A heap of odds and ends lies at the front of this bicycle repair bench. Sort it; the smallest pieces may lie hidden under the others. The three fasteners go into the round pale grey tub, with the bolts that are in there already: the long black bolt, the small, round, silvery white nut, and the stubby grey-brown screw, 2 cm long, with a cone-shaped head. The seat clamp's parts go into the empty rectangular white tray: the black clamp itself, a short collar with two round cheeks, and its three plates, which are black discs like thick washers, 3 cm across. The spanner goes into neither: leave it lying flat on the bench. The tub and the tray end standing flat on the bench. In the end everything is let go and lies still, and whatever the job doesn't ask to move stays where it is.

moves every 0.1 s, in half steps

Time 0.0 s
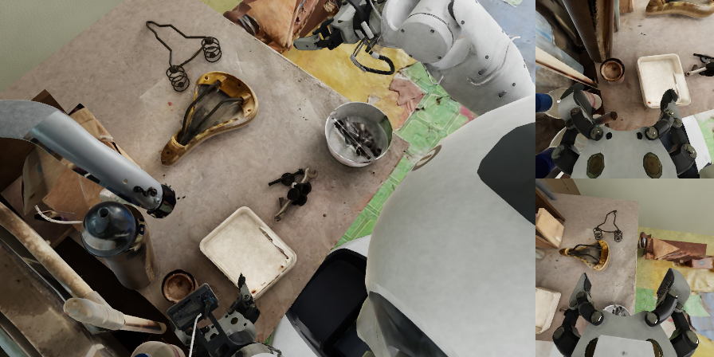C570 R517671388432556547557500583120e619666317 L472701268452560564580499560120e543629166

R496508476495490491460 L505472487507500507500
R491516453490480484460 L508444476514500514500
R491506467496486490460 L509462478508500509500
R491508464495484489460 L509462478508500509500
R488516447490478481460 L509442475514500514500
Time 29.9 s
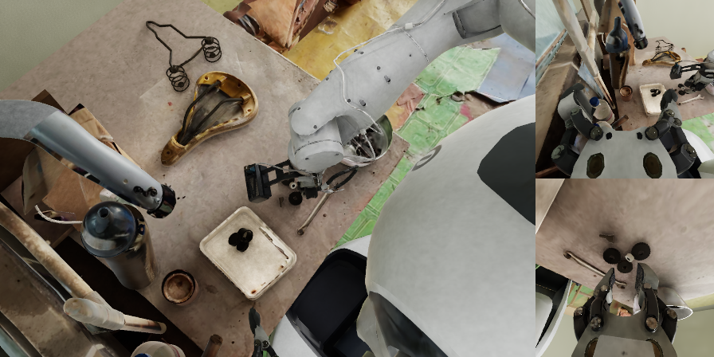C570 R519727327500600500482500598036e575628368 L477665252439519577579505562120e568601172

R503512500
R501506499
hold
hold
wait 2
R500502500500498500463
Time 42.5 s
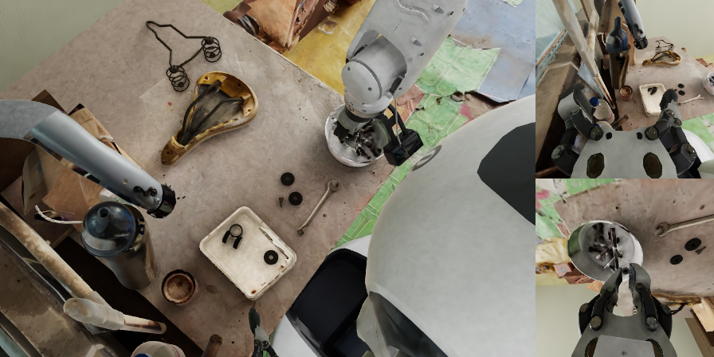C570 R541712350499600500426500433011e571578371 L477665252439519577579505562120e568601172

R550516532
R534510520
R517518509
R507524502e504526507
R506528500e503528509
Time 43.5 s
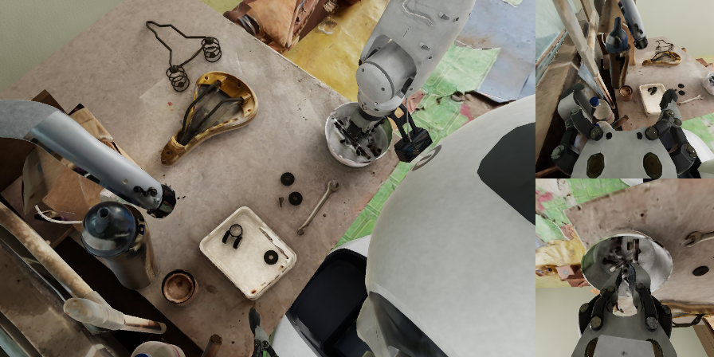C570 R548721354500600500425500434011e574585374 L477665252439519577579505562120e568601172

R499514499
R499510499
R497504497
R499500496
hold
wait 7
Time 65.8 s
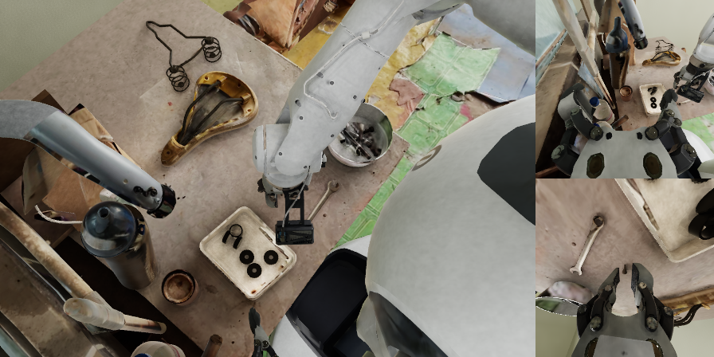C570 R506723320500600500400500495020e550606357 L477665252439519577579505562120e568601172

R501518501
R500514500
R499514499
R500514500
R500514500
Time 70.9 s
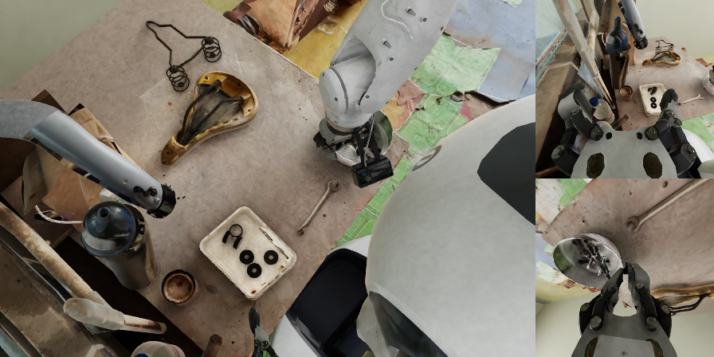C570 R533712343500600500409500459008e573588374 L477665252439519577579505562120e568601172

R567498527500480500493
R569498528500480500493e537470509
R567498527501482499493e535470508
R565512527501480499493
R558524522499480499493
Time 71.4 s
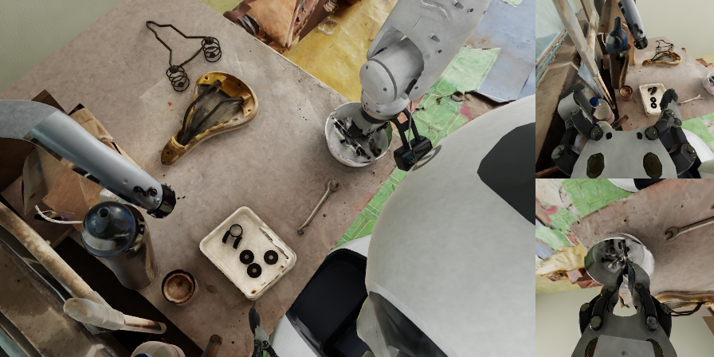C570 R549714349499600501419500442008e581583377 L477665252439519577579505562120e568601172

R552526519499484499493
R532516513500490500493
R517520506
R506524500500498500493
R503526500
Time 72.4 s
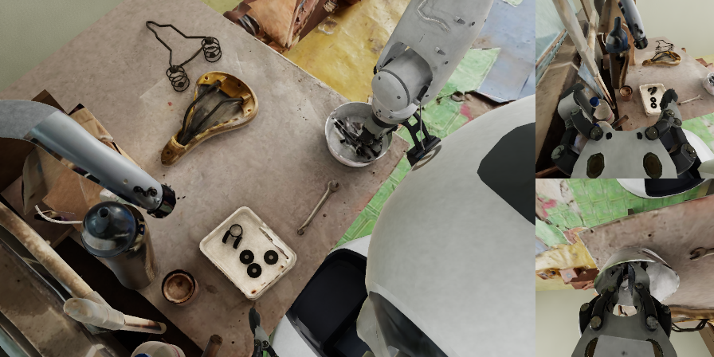C570 R555723352500600500423500436008e580589377 L477665252439519577579505562120e568601172

R497514500500498500493
R497510500
R497504497
hold
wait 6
R500498500500500500514
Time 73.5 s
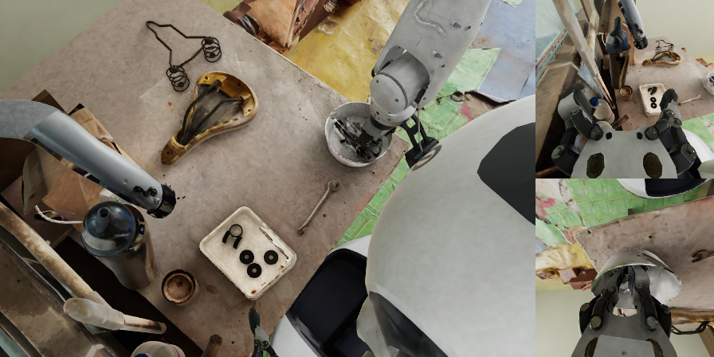C570 R555725352500600500424500435009e580590377 L477665252439519577579505562120e568601172

R500498500500500500509
R499466501500500500506
R499434501
R474418508
R453416512
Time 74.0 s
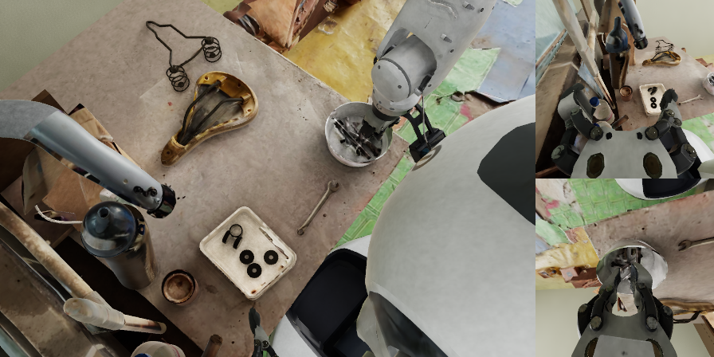C570 R554715351501600499424501435017e582582377 L477665252439519577579505562120e568601172

R430440514
R425466514
R429480513
R429484513
R428486511
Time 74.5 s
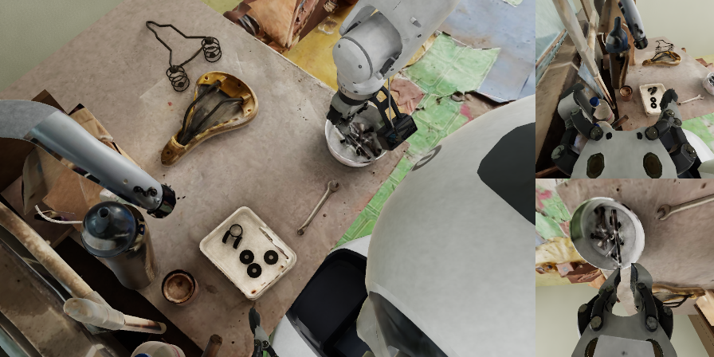C570 R535705354500600500424500435017e575576372 L477665252439519577579505562120e568601172

R430486511
R430486511
R430488511
R435488510
R459492506
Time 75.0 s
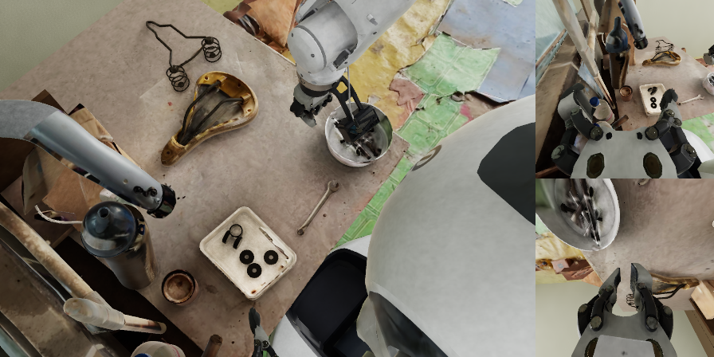C570 R518702356500600500424500435017e567577368 L477665252439519577579505562120e568601172

R467494506
R469496505
R466494505
R474496505
R482496504
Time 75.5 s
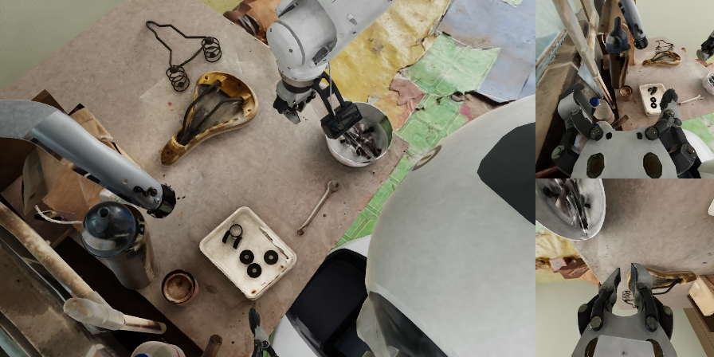C570 R511701357500600500424500435017e563577366 L477665252439519577579505562120e568601172

R484498504
R486498503
R487498504
R487498504
R487498504
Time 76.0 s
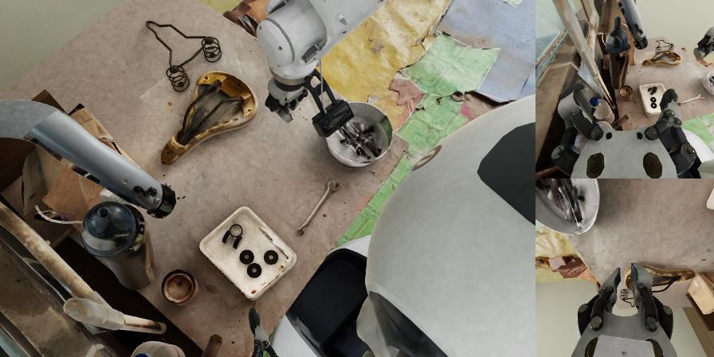C570 R507700358500600500424500435017e561578365 L477665252439519577579505562120e568601172

R493498501
hold
hold
hold
hold
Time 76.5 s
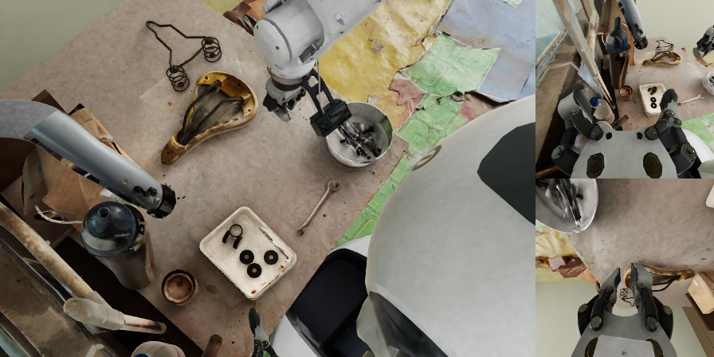C570 R507700358500600500424500435017e561578365 L477665252439519577579505562120e568601172

hold
hold
hold
hold
hold
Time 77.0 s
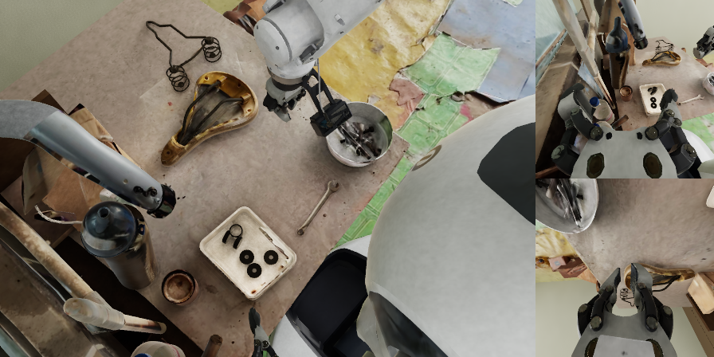C570 R507700358500600500424500435017e561578365 L477665252439519577579505562120e568601172

hold
hold
hold
hold
hold
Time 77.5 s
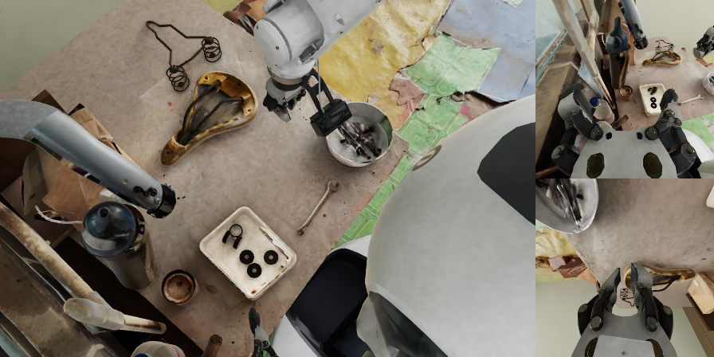C570 R507700358500600500424500435017e561578365 L477665252439519577579505562120e568601172

done
